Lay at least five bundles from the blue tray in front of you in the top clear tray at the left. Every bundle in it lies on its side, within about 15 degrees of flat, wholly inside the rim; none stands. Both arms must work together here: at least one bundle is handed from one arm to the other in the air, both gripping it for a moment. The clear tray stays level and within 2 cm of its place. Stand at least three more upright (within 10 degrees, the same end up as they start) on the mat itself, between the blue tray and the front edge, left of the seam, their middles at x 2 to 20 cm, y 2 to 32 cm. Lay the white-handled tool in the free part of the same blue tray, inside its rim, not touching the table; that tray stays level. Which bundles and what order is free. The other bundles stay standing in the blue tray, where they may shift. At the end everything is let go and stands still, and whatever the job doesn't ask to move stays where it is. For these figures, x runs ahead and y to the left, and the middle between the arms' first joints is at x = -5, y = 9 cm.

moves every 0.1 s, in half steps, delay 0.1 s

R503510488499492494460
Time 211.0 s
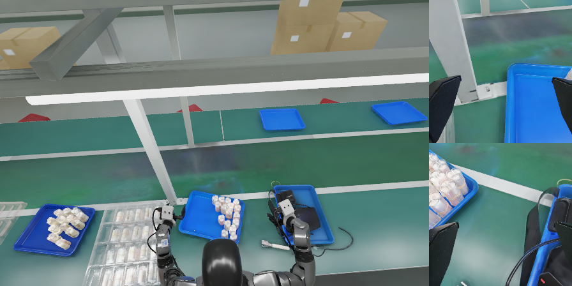C548 R569730349463560571590502544082e582718279 L448734358519530593598498481082e448740280

R506522477497482487460
R511536462495468476469
R513540454497460470488
R517546448496456466500
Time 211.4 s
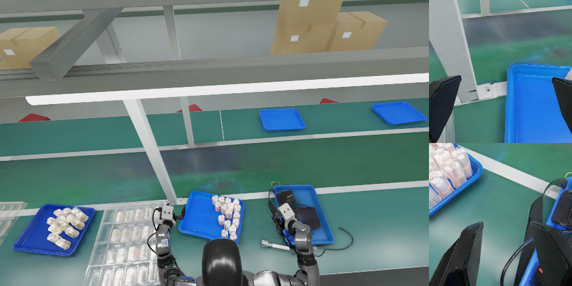C548 R571737342460567563582496557038e583717273 L448734358519530593598498481082e448740280

R515544448498452467500
R517546447496452464500
R518548445496452464500
R518552445496452464500
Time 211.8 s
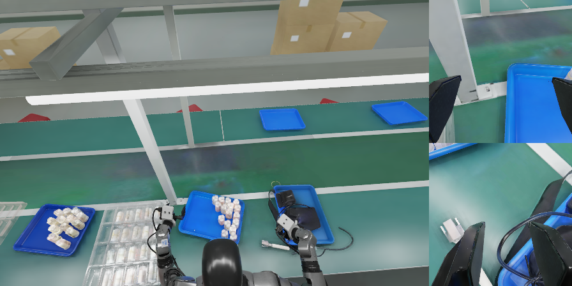C548 R573746332458577548560484578037e584714265 L448734358519530593598498481082e448740280

R519558445496452464500
R520570443494452466500
R518580443493454468500
R516572452494462474500
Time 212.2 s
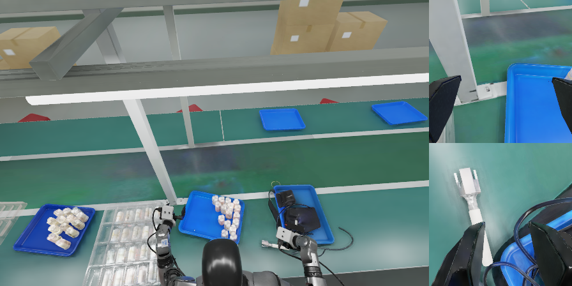C548 R576757322463586534532477592037e584713261 L448734358519530593598498481082e448740280

R511560462495472478500
R508534477497484487500
R503516486498494493500
R503506495
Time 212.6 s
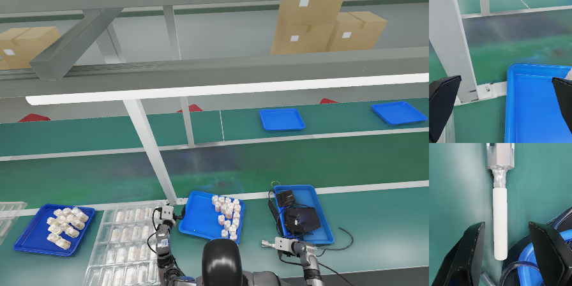C548 R577764318467590529517476596037e584714260 L448734358519530593598498481082e448740280

R503504495
R501502496
R503502497
hold
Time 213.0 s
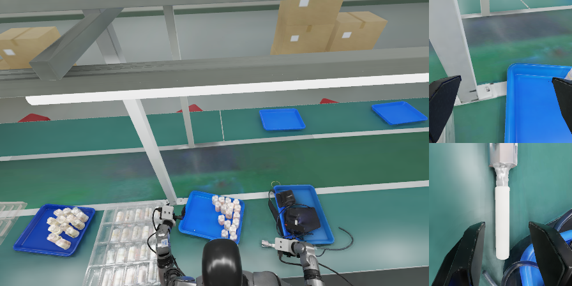C548 R578765317468590528517477596037e583714260 L448734358519530593598498481082e448740280

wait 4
R488512505500498500492
R475526508500496502492
R470540511
R477548511
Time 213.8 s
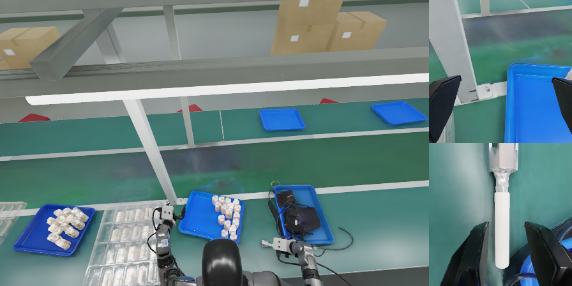C548 R575768319467590528516476596030e583716261 L448734358519530593598498481082e448740280

R486544509
R488538505
R492522500
R494510499
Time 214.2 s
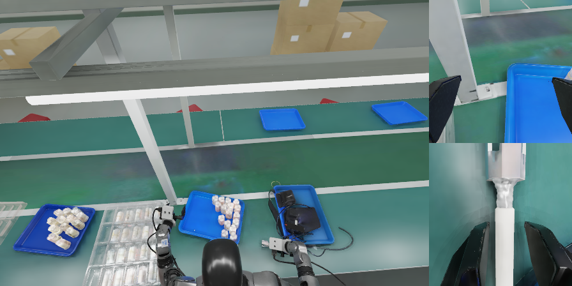C548 R573774320467590528517477596030e582719263 L448734358519530593598498481082e448740280

R496504499500498500470
R496504501500498500470
R496502501500498500485
R496502501500500500485
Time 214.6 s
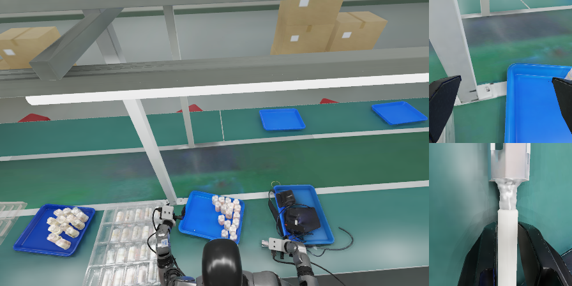C548 R573774320467590527516477596016e582720263 L448734358519530593598498481082e448740280

R496502501500500500485
R496502501
R479486503
R459472507
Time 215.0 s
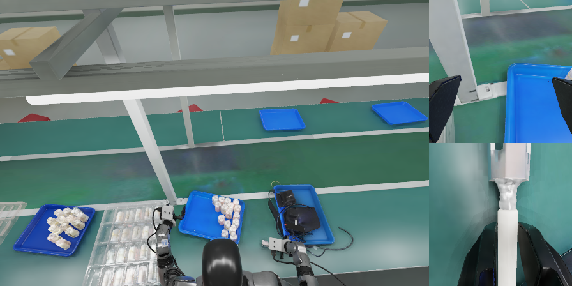C548 R573774320468591527517477596016e582719263 L448734358519530593598498481082e448740279

R435430513 L486496490510506500479
R425396519501496502490 L470490478520514503479
R407394543494488507490 L459484474526518502488
R392410562487478511490 L459474476530518503500
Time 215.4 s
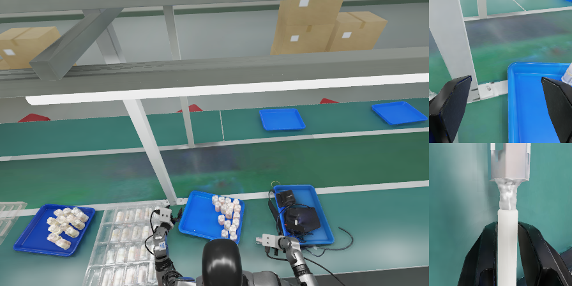C548 R560760325467591526513477597016e582717270 L445734355525523594597500474061e447740276

R385436569480474514490 L473480485520510501500
R385460557470472513490 L485486492512504501500
R380478547473480508490e448482631 L494492499
R372488537479488503490e435482616 L494496499
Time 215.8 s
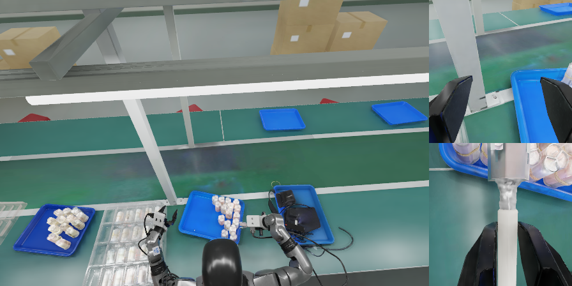C548 R537748340455589512497485599016e577716293 L442731354530515594595503469061e445740272

R366504517488502497490 L496498499
R359508511497510495490 L496496499
R362508508507516489490 L496498499
R363502514513520487490
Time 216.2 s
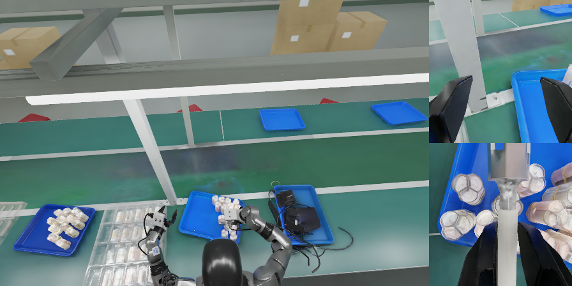C548 R510748342455589508497490599016e559716309 L441731354530514594595502470061e445740272

R365502515513522487490
R366502519515524487490
R385526524517524488490
R404550524517524488490
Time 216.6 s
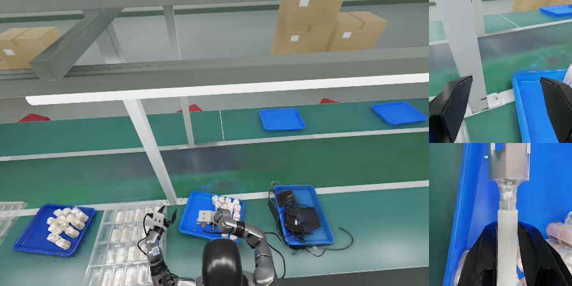C548 R484751341462591517507485599016e536717314 L441731354530514594595503470061e445740272

R451564525515520489490
R484564523514512493490
R503534521513506497490
R491502512510498500490
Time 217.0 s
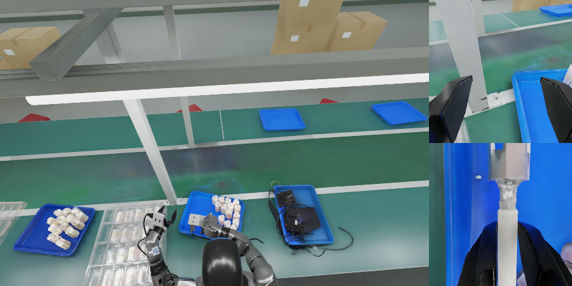C548 R480764343470592524517480597016e525721309 L441731354530514594595503470061e445740272

R485484511510496502490
R488484507508496502490
R486482507508496502490
R486482505508496502490
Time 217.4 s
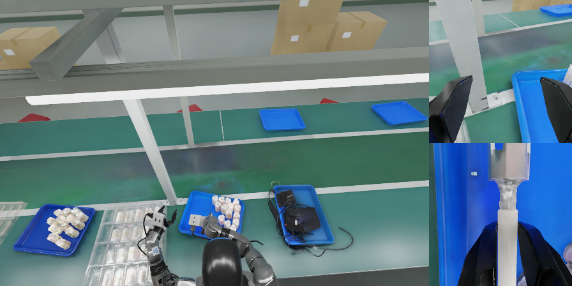C548 R479764344470592525516479596016e525722309 L441731354530514594595503470061e445740272

R488486505506496501490
R493492502
R496494501
hold
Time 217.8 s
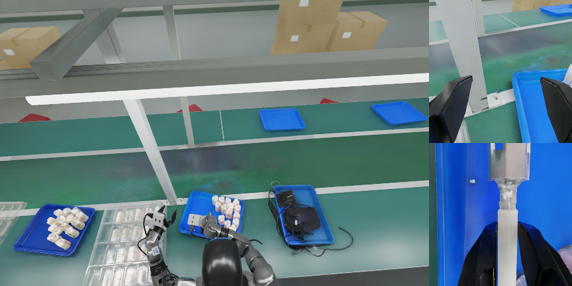C548 R478762344468591527515477596016e524722309 L441731354530514594595503470061e445740272

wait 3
R500520500
R500540502
R503550505
R505546505
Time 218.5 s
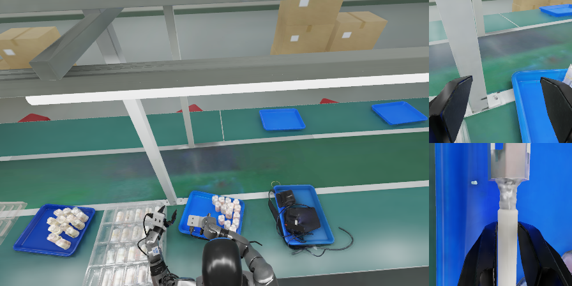C548 R478767344469591527514476596016e524723307 L441731354530514594595503470061e445740272

R503536505
R502534500
R502522500
R502512499
